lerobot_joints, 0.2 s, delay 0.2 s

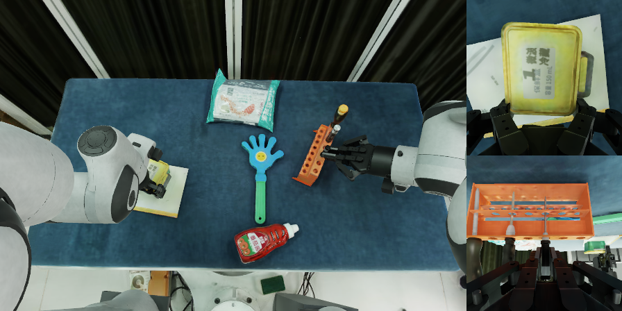R joints 5 14 -26 -145 81 112 -20, 445 -231 117, 31 80 -51, -93 36 0, 10. L joints 8 3 -5 -168 0 171 -25, 328 266 41, 0 -1 -100, -30 -95 1, 67. Camera 118 8 866, 37 3 -93, 8 -100 0
{"right_j1.pos": 4.7, "right_j2.pos": 14.1, "right_j3.pos": -25.9, "right_j4.pos": -144.9, "right_j5.pos": 80.9, "right_j6.pos": 112.4, "right_j7.pos": -20.5, "right_grip.pos": 12, "left_j1.pos": 8.4, "left_j2.pos": 3.0, "left_j3.pos": -5.0, "left_j4.pos": -167.9, "left_j5.pos": 0.4, "left_j6.pos": 170.9, "left_j7.pos": -24.5, "left_grip.pos": 79}

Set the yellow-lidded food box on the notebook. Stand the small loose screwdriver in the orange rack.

{"right_j1.pos": 4.9, "right_j2.pos": 13.6, "right_j3.pos": -25.9, "right_j4.pos": -145.1, "right_j5.pos": 80.8, "right_j6.pos": 113.1, "right_j7.pos": -20.3, "right_grip.pos": 47, "left_j1.pos": 8.4, "left_j2.pos": 3.0, "left_j3.pos": -5.0, "left_j4.pos": -167.9, "left_j5.pos": 0.4, "left_j6.pos": 171.0, "left_j7.pos": -24.6, "left_grip.pos": 100}
